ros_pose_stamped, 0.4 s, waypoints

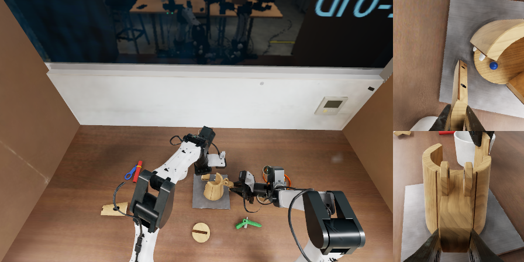R 343 -83 89, 25 90 -36, 96 -27 0, 21. L 408 37 118, 15 -20 -97, -98 -12 -12, 11. Camera -45 70 889, 66 1 -75, 3 -100 1
right_pose: {position: {x: 0.3427, y: -0.0830, z: 0.0890}, orientation: {x: -0.658, y: -0.498, z: -0.450, w: 0.341}}
right_gripper: {position: 0.0206}
left_pose: {position: {x: 0.4078, y: 0.0370, z: 0.1175}, orientation: {x: 0.739, y: -0.662, z: 0.122, w: 0.025}}
left_gripper: {position: 0.0105}

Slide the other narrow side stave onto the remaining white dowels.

right_pose: {position: {x: 0.3426, y: -0.0830, z: 0.0890}, orientation: {x: -0.658, y: -0.498, z: -0.450, w: 0.342}}
right_gripper: {position: 0.0159}
left_pose: {position: {x: 0.4009, y: 0.0350, z: 0.1121}, orientation: {x: 0.762, y: -0.635, z: 0.123, w: 0.026}}
left_gripper: {position: 0.0000}
